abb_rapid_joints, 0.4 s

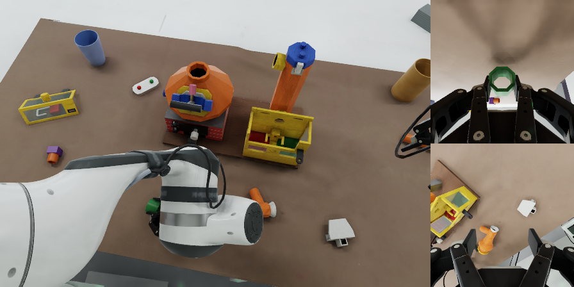R joints 3 -33 -1 -131 14 103 49, 399 -329 300, 7 24 -97, -74 -64 -22, 75. L joints -44 3 -17 -136 31 101 26, 292 190 38, 13 70 -70, -98 18 0, 36. Camera 140 4 763, 45 8 -89, 19 -98 1
T_ROB_R: MoveAbsJ [3.2,-32.9,-1.4,-131.0,13.7,102.7,48.9], vmax, fine, tool0;
T_ROB_R: g_MoveTo 74.9;
T_ROB_L: MoveAbsJ [-43.9,3.3,-16.6,-136.2,31.3,101.4,25.6], vmax, fine, tool0;
T_ROB_L: g_MoveTo 36.3;

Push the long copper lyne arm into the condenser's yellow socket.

T_ROB_R: g_MoveTo 75.2;
T_ROB_L: MoveAbsJ [-44.0,4.9,-16.4,-136.2,31.7,102.4,24.8], vmax, fine, tool0;
T_ROB_L: g_MoveTo 0.3;
